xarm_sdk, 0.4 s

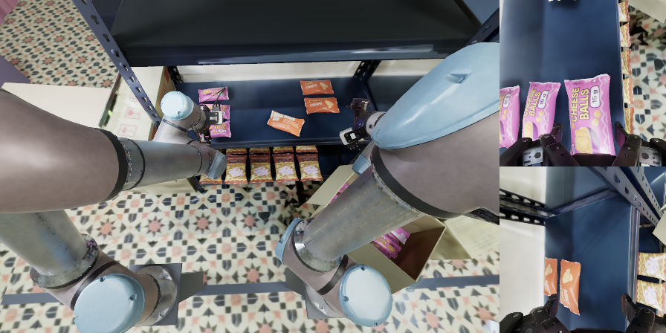R 553 -414 103, 68 5 -73, -73 -4 -68, 87. L 576 117 28, 39 -13 -91, -92 -1 -39, 77. Camera 65 -19 747, 43 -2 -90, -3 -100 1
right.set_servo_cartesian([553.4, -413.8, 102.8, -137.3, 0.6, -86.4])
right.set_gripper_position(846)
left.set_servo_cartesian([575.8, 117.3, 27.6, -156.8, -7.2, -92.7])
left.set_gripper_position(744)

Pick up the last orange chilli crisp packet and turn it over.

right.set_servo_cartesian([553.2, -413.7, 102.5, -137.3, 0.6, -86.5])
right.set_gripper_position(850)
left.set_servo_cartesian([572.5, 67.9, 60.1, -152.1, -10.7, -95.7])
left.set_gripper_position(848)
